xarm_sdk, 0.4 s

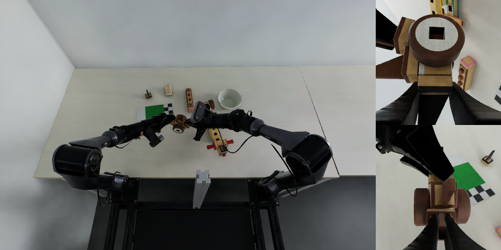R 250 21 192, 28 76 -59, 95 -29 7, 5. L 274 105 176, 54 -74 -40, 6 50 -86, 31. Camera -170 16 934, 48 1 -88, 2 -100 0
right.set_servo_cartesian([250.3, 21.2, 192.4, 173.1, -53.8, 78.6])
right.set_gripper_position(45)
left.set_servo_cartesian([273.8, 105.0, 175.8, -114.8, 18.2, -152.4])
left.set_gripper_position(262)

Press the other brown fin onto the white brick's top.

right.set_servo_cartesian([259.1, 23.6, 193.5, 172.5, -53.1, 79.4])
right.set_gripper_position(0)
left.set_servo_cartesian([270.5, 100.4, 180.8, -113.9, 18.8, -153.4])
left.set_gripper_position(0)
